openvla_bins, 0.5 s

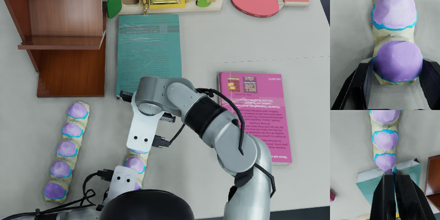R -43 8 808, -14 22 96, -97 -23 -9, 3. L -81 177 844, 12 -25 96, 97 25 -6, 45. Camera 854, 5 -42 -91

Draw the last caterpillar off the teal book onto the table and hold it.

100 130 143 118 130 198 0 128 128 128 128 128 128 123
